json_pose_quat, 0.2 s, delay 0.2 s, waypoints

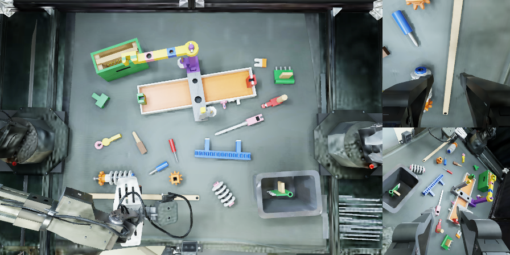R -8 -304 340, -3 70 -71, 72 51 48, 32. L -155 144 83, 1 1 -100, -100 -8 -1, 36. Camera -5 -7 717, 7 1 -100, 1 -100 0
{"right": {"position": [-0.008, -0.304, 0.340], "rotation": [0.160, -0.354, -0.854, -0.345], "gripper": 0.032}, "left": {"position": [-0.155, 0.144, 0.083], "rotation": [0.006, -0.735, 0.678, -0.003], "gripper": 0.036}}

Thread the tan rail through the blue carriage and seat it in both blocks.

{"right": {"position": [-0.007, -0.294, 0.337], "rotation": [0.146, -0.359, -0.858, -0.336]}, "left": {"position": [-0.163, 0.140, 0.068], "rotation": [-0.002, -0.710, 0.704, 0.001], "gripper": 0.037}}
